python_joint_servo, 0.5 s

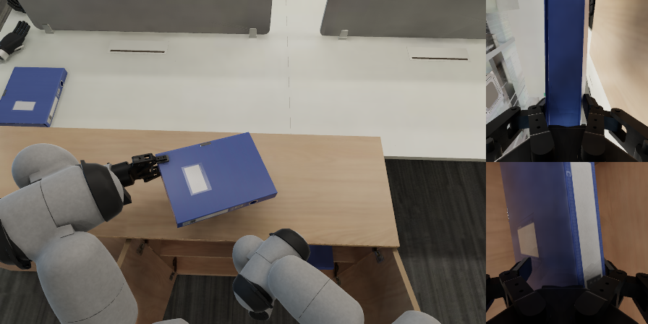R joints 49 96 -3 -92 -125 127 -126, 370 -68 25, 76 -18 -63, -62 11 -78, 85. L joints 21 37 14 -119 -82 78 -158, 524 298 571, 35 -94 0, 0 0 -100, 40. Camera 51 40 1504, 46 2 -89, 3 -100 0
right.servo_j([0.847, 1.679, -0.048, -1.612, -2.181, 2.217, -2.193])
right.gripper.move(0.085)
left.servo_j([0.369, 0.644, 0.238, -2.082, -1.438, 1.357, -2.758])
left.gripper.move(0.040)

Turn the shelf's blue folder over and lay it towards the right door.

right.servo_j([0.872, 1.723, -0.009, -1.601, -2.177, 2.191, -2.159])
left.gripper.move(0.000)
